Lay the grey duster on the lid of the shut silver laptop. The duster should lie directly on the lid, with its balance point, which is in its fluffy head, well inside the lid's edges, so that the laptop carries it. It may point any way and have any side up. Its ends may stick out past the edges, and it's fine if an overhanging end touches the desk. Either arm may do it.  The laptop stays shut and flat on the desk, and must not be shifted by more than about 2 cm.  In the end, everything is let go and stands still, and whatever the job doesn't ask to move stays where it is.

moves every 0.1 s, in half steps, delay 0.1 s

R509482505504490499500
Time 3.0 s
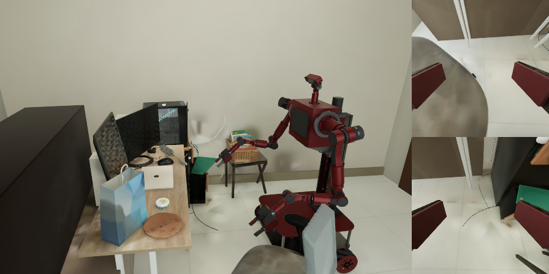C520 R524765798428569491488501599092e654725820 L571773587427567488485501599092e704727601 E500532

R521468511511478496500 L501500492
R528450516515468494500 L501500492
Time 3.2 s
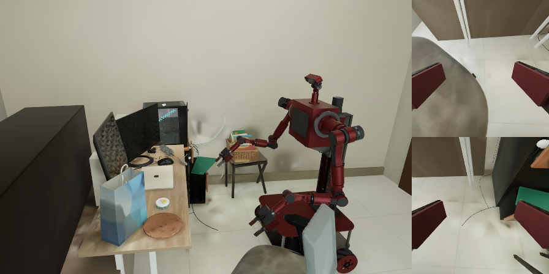C520 R525762798429569489482498598092e653724823 L571773587427567488485501599092e704727601 E500532

R533438521519462493500 L501500494
R537432524522460491500 L501500496
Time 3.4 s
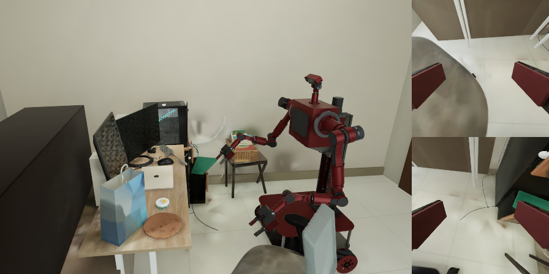C520 R529756799433572484469493595092e652722830 L571773587427567488485501599092e704727601 E500532

R538428526522456491500
R536426526520456491500
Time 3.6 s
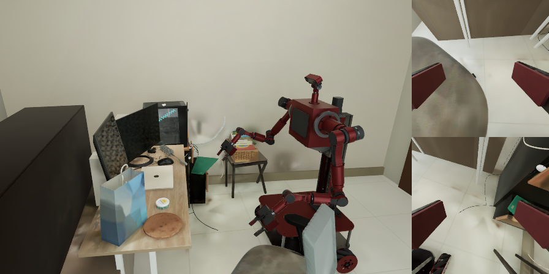C520 R533748802438576479454486588092e649719839 L571773587427567488485501599092e704727601 E500532

R536428526520458491500
R538426526521456493500
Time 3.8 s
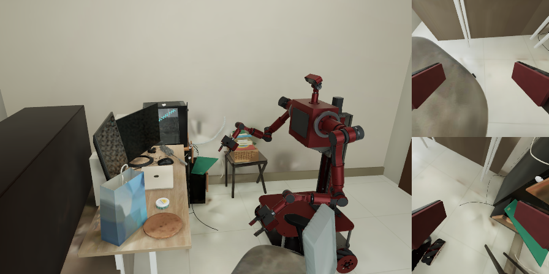C520 R538738805447581474436481574092e643714848 L571773587427567488485501599092e704727601 E500532

R538424526521456493500
R536424526522458491500
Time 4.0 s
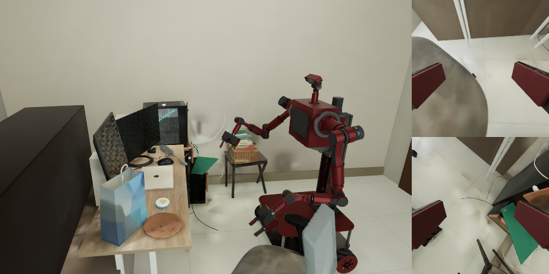C520 R542731806452583473426478564092e639710853 L571773587427567488485501599092e704727601 E500532

R537426526522456491500
R537424526521456493500
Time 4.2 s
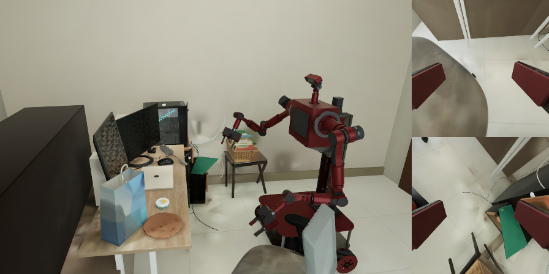C520 R546723809459587472416476548092e633704857 L571773587427567488485501599092e704727601 E500532

R535422524519456493500
R535424524520456491500
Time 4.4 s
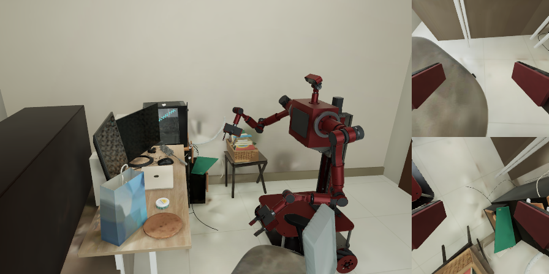C520 R550715811466590473408475531092e627698861 L571773587427567488485501599092e704727601 E500532

R535422524519458493500
R535424524519458493500
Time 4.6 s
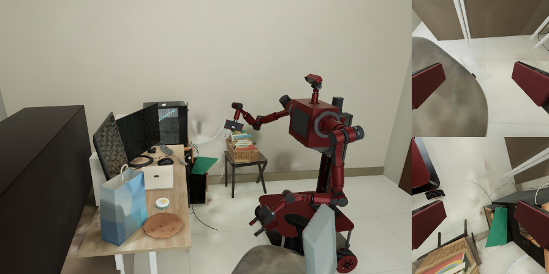C520 R555707814474593476404476513092e621692862 L571773587427567488485501599092e704727601 E500532

R533426521519458493500
R530436519517464495500
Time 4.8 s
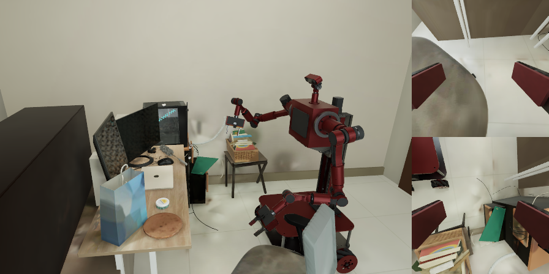C520 R559699816480596479402479495092e615686863 L571773587427567488485501599092e704727601 E500532

R526442516515470494500
R520454513513474494500
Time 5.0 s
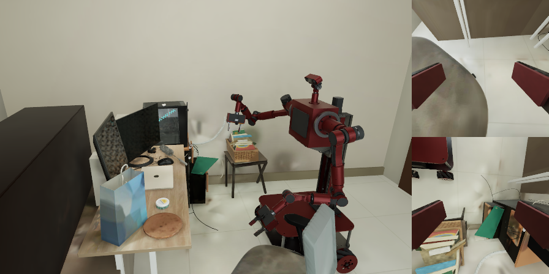C520 R563691819486598485404483478092e609680863 L571773587427567488485501599092e704727601 E500532

R517460511509478495500
R509478507504488499500
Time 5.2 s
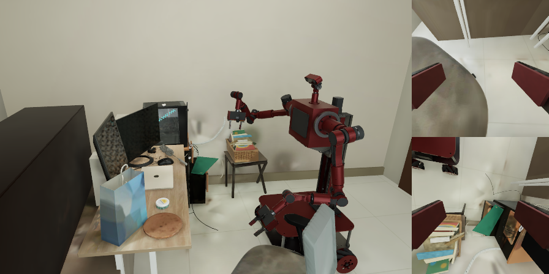C520 R564687820488598487405485471092e606677862 L571773587427567488485501599092e704727601 E500532

R500496502
hold
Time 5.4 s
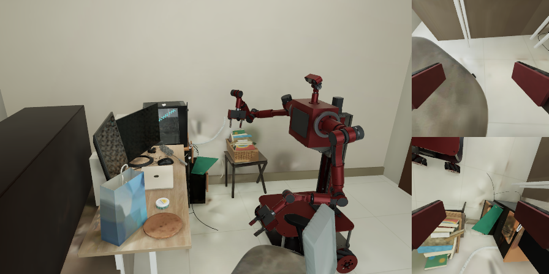C520 R565685820489599488406486468092e605675862 L571773587427567488485501599092e704727601 E500532

hold
B505499501
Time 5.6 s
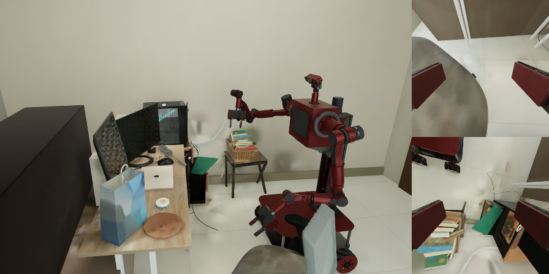C520 R565685820489599488406486468092e605675862 L571773587427567488485501599092e704727601 E500532

B510499501
B515499500
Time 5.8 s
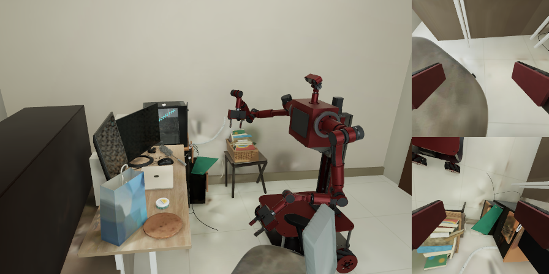C520 R565685820489599488407486468092e604675862 L571773587427567488485501599092e703727601 E500532

B518499500
B519498500
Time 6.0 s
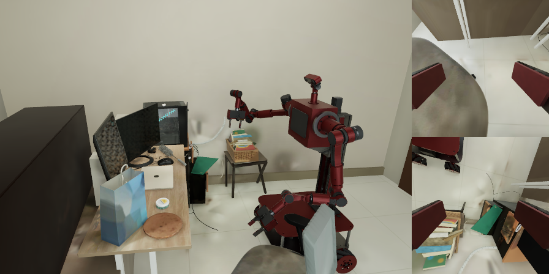C520 R563685820489599488407486468092e603675862 L569773587427567488485501599092e702727601 E500532

B519498500
B519497500
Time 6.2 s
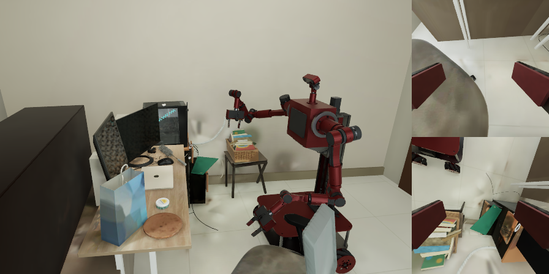C520 R560685819489599488407486468092e600675862 L566773586427567488485501599092e699727601 E500532

B519497500
B519497500
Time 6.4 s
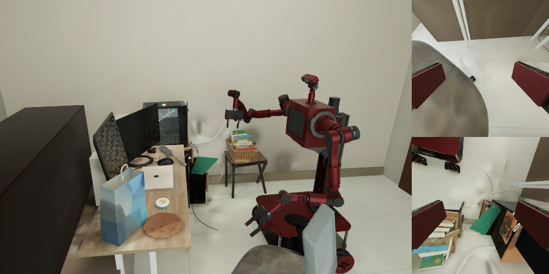C520 R558685819489599488407486467092e598675861 L564773586427567488485501599092e697727601 E500532

B519498500
B519498500
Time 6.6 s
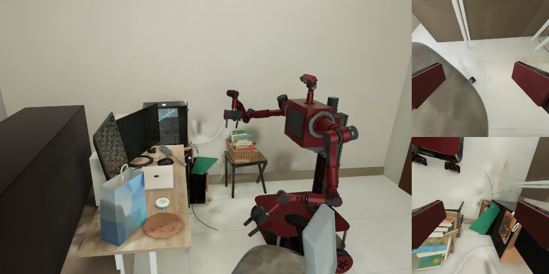C520 R556685819489599488407486467092e595675861 L562773586427567488485501599092e694727600 E500532

B519498500
B519497500
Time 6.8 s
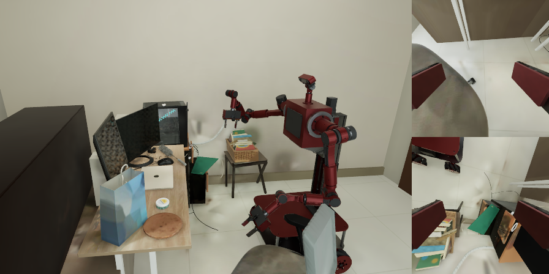C520 R553685819489599488407486467092e592675861 L559773586427567488485501599092e691727600 E500532

B519497500
B519497500
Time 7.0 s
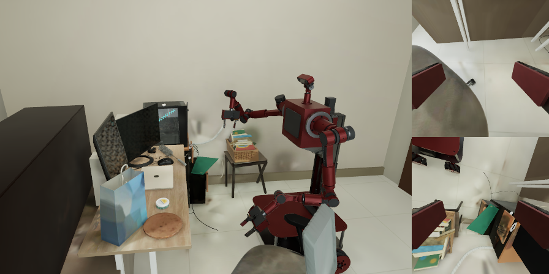C520 R551685819489599488407486467092e590675861 L557773586427567488485501599092e690727600 E500532

B519497500
B519498500
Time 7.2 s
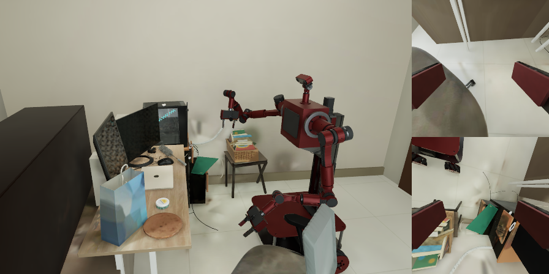C520 R548685819489599488407486467092e588675861 L554773585427567488485501599092e687727600 E500532

B519498500
B519498500
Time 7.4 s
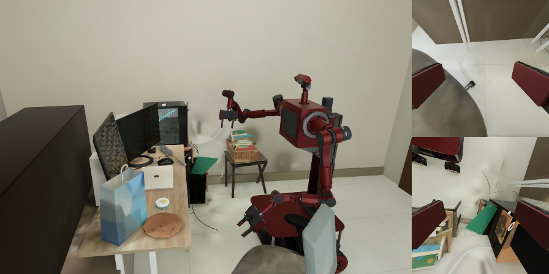C520 R546685818489599488407486467092e586675860 L552773585427567488485501599092e685727600 E500532

B519497500
B519497500
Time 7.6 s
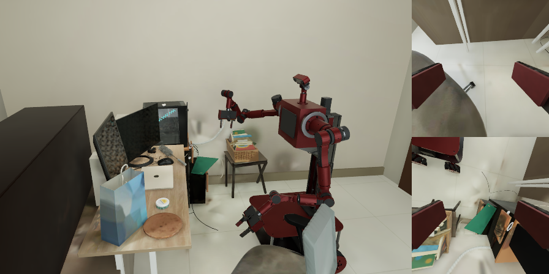C520 R543685818489599488407486467092e583675860 L549773585427567488485501599092e682727599 E500532

B519497500
B519497500
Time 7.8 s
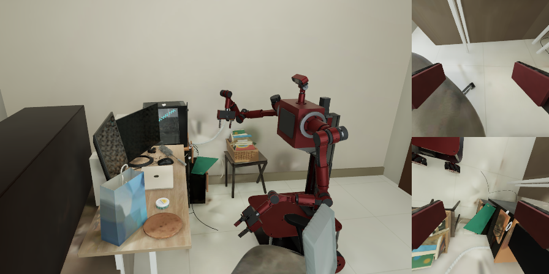C520 R541685818489599488407486467092e581675860 L547773585427567488485501599092e680727599 E500532

B519498500
B519498500
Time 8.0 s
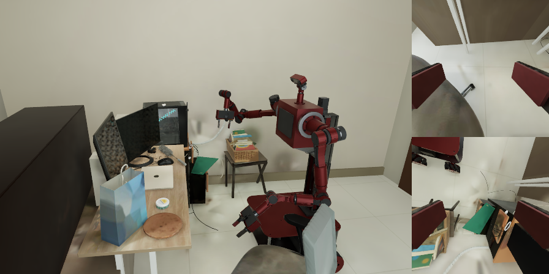C520 R538685818489599488407486467092e578675860 L544773585427567488485501599092e677727599 E500532

B519498500
B519497500
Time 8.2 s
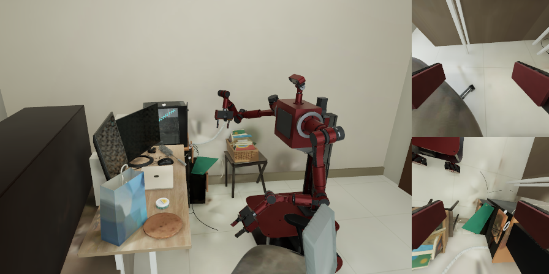C520 R536685818489599488407486467092e576675860 L542773584427567488485501599092e675727599 E500532

B519497500
B519497500
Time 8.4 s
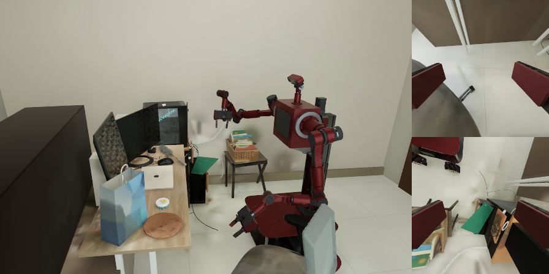C520 R533685817489599488407486467092e573675859 L540773584427567488485501599092e672727599 E500532

B519497500
B519498500
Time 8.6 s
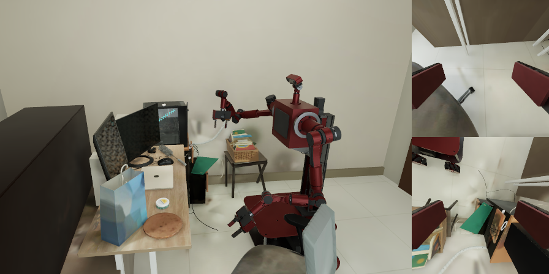C520 R531685817489599488407486467092e571675859 L537773584427567488485501599092e670727598 E500532

B519498500
B519498500
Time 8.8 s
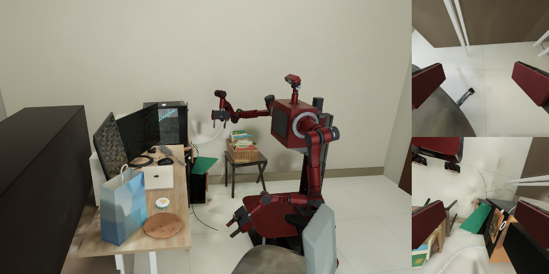C520 R529685817489599488407486467092e568675859 L535773584427567488485501599092e667727598 E500532

B519497500
B519497500
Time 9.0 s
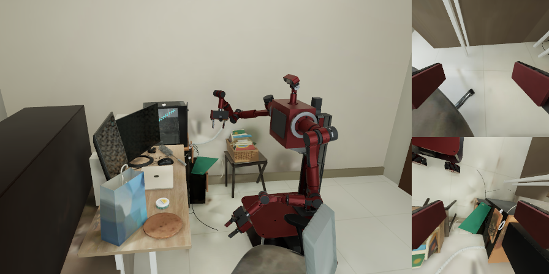C520 R526685817489599488407486467092e565675859 L532773584427567488485501599092e664727598 E500532

B519497500
B519497500
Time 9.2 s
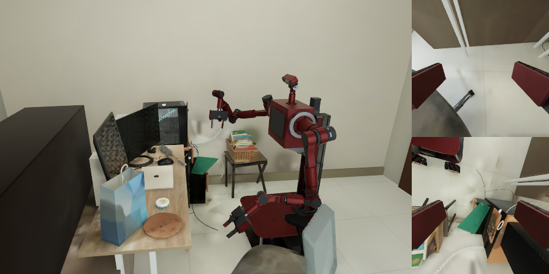C520 R523685817489599488407486467092e563675859 L529773583427567488485501599092e662727598 E500532

B519498500
B519498500
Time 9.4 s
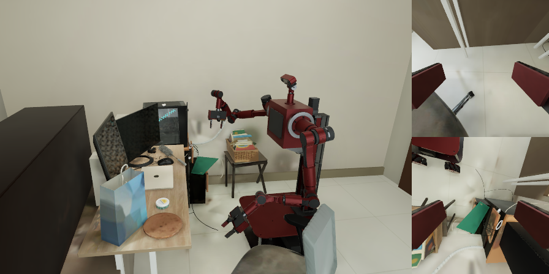C520 R521685816489599488407486467092e560675859 L527773583427567488485501599092e659727598 E500532

B519498500
B519497500
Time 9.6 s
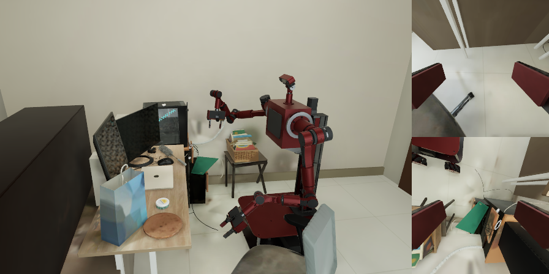C520 R518685816489599488407486467092e558675858 L524773583427567488485501599092e657727597 E500532

B519497500
B518497500
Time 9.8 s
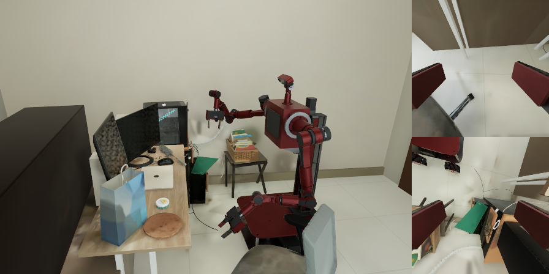C520 R516685816489599488407486467092e556675858 L522773583427567488485501599092e655727597 E500532

B518497500
B518498500
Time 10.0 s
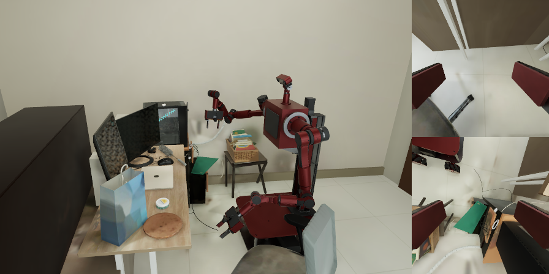C520 R514685816489599488407486467092e554675858 L520773583427567488485501599092e653727597 E500532

B519498500
B519498500
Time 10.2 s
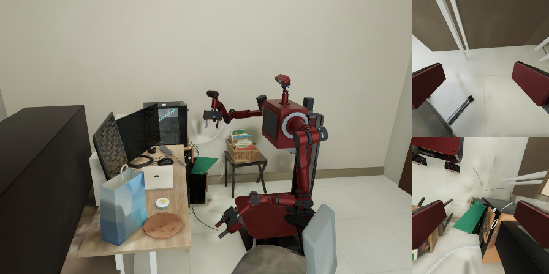C520 R511685816489599488407486467092e551675858 L517773582427567488485501599092e650727597 E500532

B519497500
B519497500
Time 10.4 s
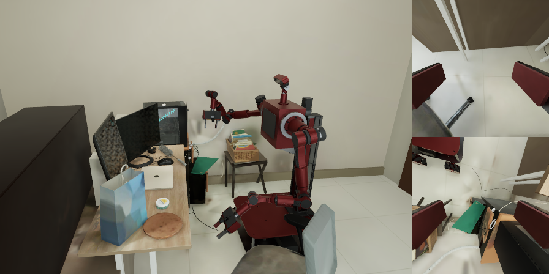C520 R509685815489599488407486467092e549675858 L515773582427567488485501599092e648727597 E500532

B519497500
B519499503
